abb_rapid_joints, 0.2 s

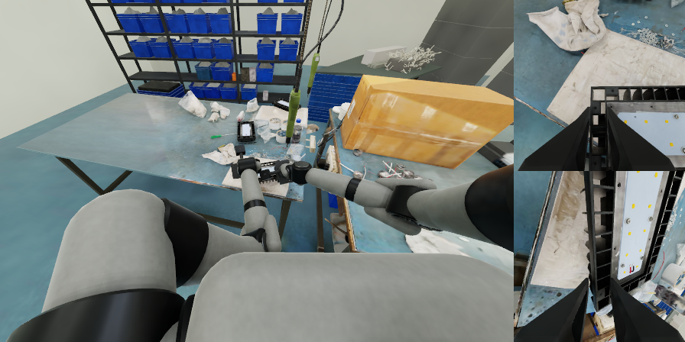R joints -33 21 -57 -82 -40 32 -42, 598 -45 63, 48 12 -87, 85 21 49, 27. L joints 7 -31 6 -95 -28 51 6, 626 139 72, 65 18 -74, 25 -97 -2, 21. Torso joints 720. Base. Camera 64 61 647, 70 0 -72, 1 -100 0
T_ROB_R: MoveAbsJ [-33.2,21.0,-57.3,-81.7,-40.5,31.8,-41.8], vmax, fine, tool0;
T_ROB_R: g_MoveTo 27.2;
T_ROB_L: MoveAbsJ [6.6,-30.9,5.7,-94.8,-28.3,51.4,5.6], vmax, fine, tool0;
T_ROB_L: g_MoveTo 21.1;
Set_torso [720.0];
Set_base [0.0,0.0,0.0];

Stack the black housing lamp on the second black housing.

T_ROB_R: MoveAbsJ [-32.5,26.2,-59.9,-92.2,-38.1,43.6,-41.9], vmax, fine, tool0;
T_ROB_R: g_MoveTo 7.2;
T_ROB_L: MoveAbsJ [8.1,-27.4,0.0,-99.5,-28.8,56.5,0.9], vmax, fine, tool0;
T_ROB_L: g_MoveTo 7.6;
